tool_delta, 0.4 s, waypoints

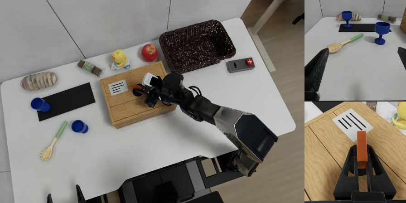R -55 714 257, -86 40 33, 36 1 93, 10. L -302 743 -112, -31 0 95, 95 -2 31, 92. Camera 855, 0 96 27, 100 0 0

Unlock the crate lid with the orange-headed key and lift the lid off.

R499498499467500513490 L503499499500500500500
